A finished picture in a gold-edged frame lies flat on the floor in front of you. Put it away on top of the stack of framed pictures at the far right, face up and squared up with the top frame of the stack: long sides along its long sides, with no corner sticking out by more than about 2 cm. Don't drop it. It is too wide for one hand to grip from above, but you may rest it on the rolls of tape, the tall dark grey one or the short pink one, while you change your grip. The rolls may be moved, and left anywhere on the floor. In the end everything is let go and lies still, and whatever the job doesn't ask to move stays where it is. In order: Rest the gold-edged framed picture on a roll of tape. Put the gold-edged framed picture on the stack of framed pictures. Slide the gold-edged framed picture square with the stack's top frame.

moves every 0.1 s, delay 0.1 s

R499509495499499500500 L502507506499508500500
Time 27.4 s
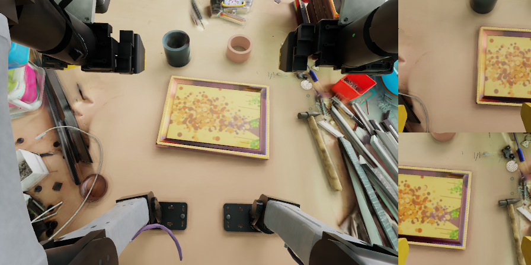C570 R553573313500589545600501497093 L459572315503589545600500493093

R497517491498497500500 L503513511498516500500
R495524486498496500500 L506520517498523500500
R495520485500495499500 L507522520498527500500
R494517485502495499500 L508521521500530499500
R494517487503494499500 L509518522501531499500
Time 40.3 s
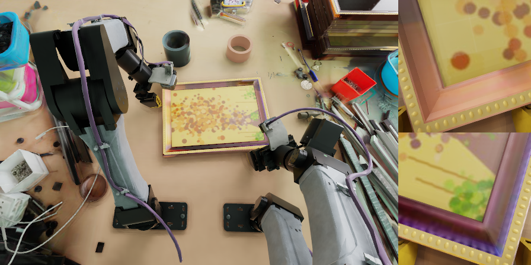C570 R548643292480586546592500539078 L470643340544589490477501403078

R497497504502499502500
R497497504502499502500
R497497504502499502500 L503500497498500497500
R497497504502499502500 L505498493496500494500
R497497504502499502500 L506498491495500492500
R497497504 L506498491495500492500
R497497503 L506498491495500493500
R497498503 L506498491495500494500
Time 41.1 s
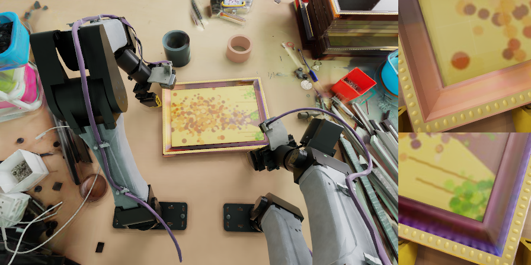C570 R548643292480586547592500539078 L470643341547588490477501403078

R497498503 L506498491495500495500
R498498503 L506498491496500495500
R498497503 L506498491496500496500
R498498503 L506498490496500496500
R498498503 L506498490496500496500
R498498503 L506498490495500496500
R498498503 L506498490496500496500
R498498503 L506498490496500496500
R498498503 L506498490496500496500
R498498503 L506498490496500496500
R498498503 L506498490496500496500
R497495509505497504500 L507497485493498492500
R497492514509494505500 L507496479490496489500
R498490518513491508495 L509494471488493485494
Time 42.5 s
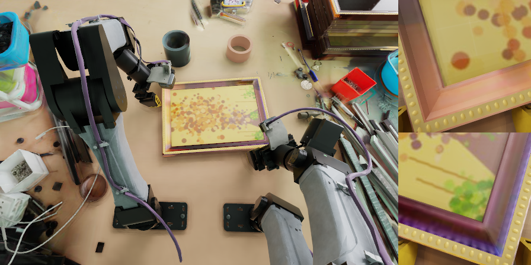C570 R548643293479585548592501539078 L469643341548587490478501402078

R498488519516489510494 L512492464486491482494
R497489519517487513493 L514491459485489481494
R493489518516485515500 L516490457485488481500
R500500500500500500500 L500500500500500500500
R500500500500500500500 L500500500500500500500
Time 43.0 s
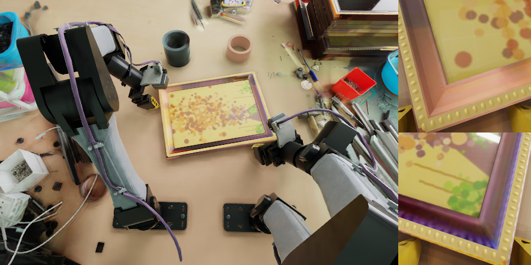C570 R551642298467575557588502548072 L467643338560580494488501401072

R497500497 L503501506500504504500
R499503496497501502500 L504501501500503502500
R498503495497500502500 L504501501500503502500
R498502495497500502500 L504501501500503502500
R498502495497500502500 L504501501500503502500
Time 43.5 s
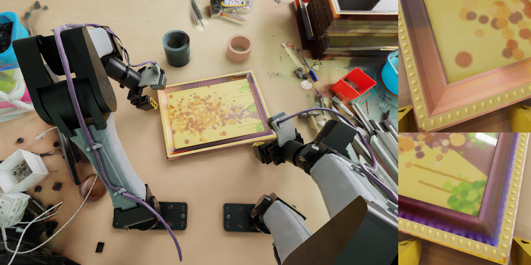C570 R550642299468575558588501548071 L466643338560580494489501401071

R498502495497501502500 L503499500499501502500
R498502495497501502500 L501498498499499501500
R498502495497500502500 L499497497498497501500
R498502495497500502500 L500497497498497501500
R498502495497500502500 L500497497498498501500
R498502495497501502500 L500497497498498501500
R498502495497501502500 L500497497498498501500
R498502495497500501500 L500497497498498501500
R498502495 L500497497498498501500
R498502495497500501500 L500497497498498501500
R498502495497501501500 L500497497498498501500
R498502495497501501500 L500497497
R498502496 L500497497
R498502496 L500497497
R498502496 L500497497
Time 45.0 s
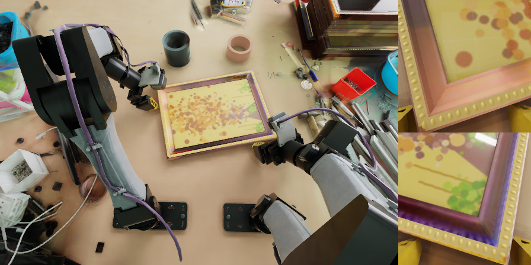C570 R551642299468575558588501547071 L466643338560580494490500401071

R498502496 L500497497
R498502496 L500497497
R498501498499500502500 L500497497
R496500501502500503500 L500497497
R496500503504499503500 L500497497
R495500503503499503500 L500497497
R495500501502499503500 L500497497
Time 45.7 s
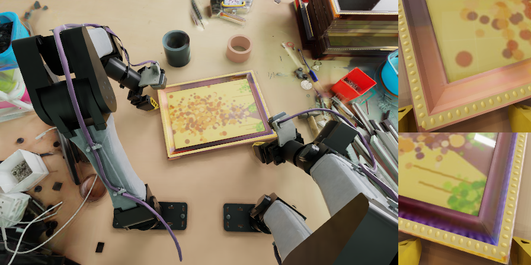C570 R551642299468574559588500547071 L466642338560580494491499400071

R495499500502499503500 L500498497
R495500500501499503500 L500498497
R494500500501499503500 L500498497
R494500499501499503500 L500498497
R494500499501499503500 L500498498
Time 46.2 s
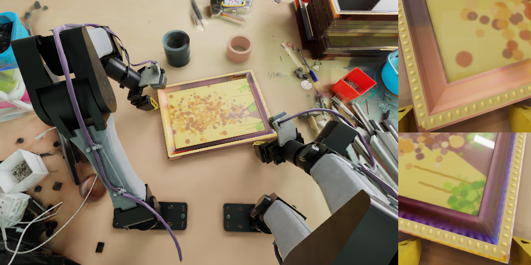C570 R551642300468573560588500547071 L466642338559580494492499400071

R494500499501499503500 L500498498
R494500499501499503500 L500498498
R494500499501499503500 L500498498
R494500499501499503500 L500498498
R494500499 L500498498
R494500499501499503500 L500498498
R494500499 L500498498
R484492502503494509500 L516488486494500493500
R474484506506490515500 L531479474488499486500
R473470509509487519493 L532464470487496480493
R473456513511484522493 L534450468486493474493
R473441516512482524494 L533433467488490470494
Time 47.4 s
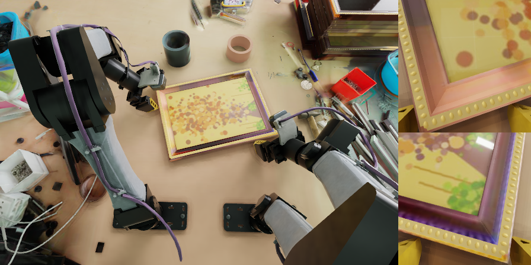C570 R552640302466572561586498551069 L465642336559581495494497400069

R470434514510482526500 L534418468490487467500
R467435513506482526500 L532411472492487467500
R465438511503482526500 L530410477495487467500
R460448515499481524500 L526418485496487469500
R455455518496481523500 L522424492497488472500
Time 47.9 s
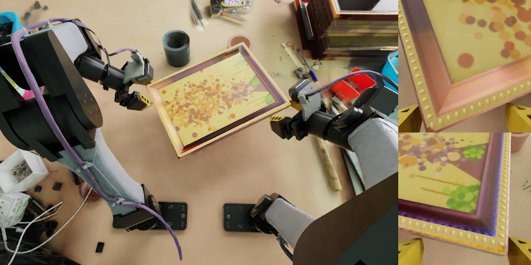C570 R555618314451559565576493564067 L463625330570572503510495401066

R447467524494481521500 L517434503498489475500
R443477527492481519500 L515440512499490478500
R440487530490481518500 L514447519500490479500
R438492533490480516500 L515455523501490478500
R436495535491480515500 L516463527500491477500
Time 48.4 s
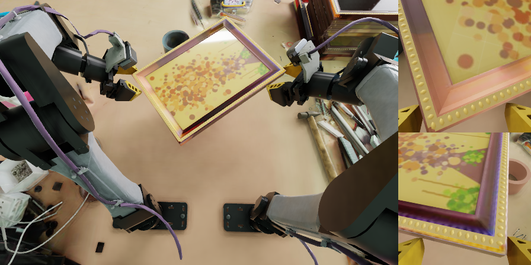C570 R548608335438555556564494577066 L455614335570570516525497403066

R433495535491480514500 L516468532501492476500
R431494536492480513500 L517469537503493476500
R428493537492480512500 L518468540505493476500
R426494535492480511500 L518467541506494477500
R425495532491480511500 L519467542507495478500
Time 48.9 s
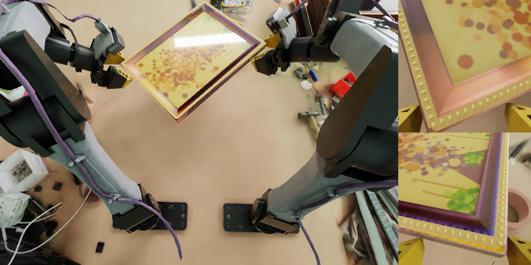C570 R540608356430553548554495584066 L448615345568570523536495407066

R424497526490481510500 L522469542508496478500
R424498522489481510500 L523470542508497478500
R424500516488482510500 L525471541509498478500
R423501513488482509500 L527472541510499478500
R423503507488483509500 L528474539511500479500
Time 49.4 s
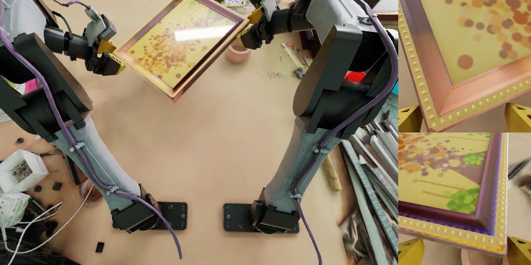C570 R531608377426552541545494589066 L441616357566569529545494411066

R422505504488483509500 L529474539511501479500
R428512492487485509500 L533479532512503480500
R433518482487486508500 L537484525512504480500
R438524473485487508500 L540489519511505480500
R440528473486487507500 L539493520512505482500
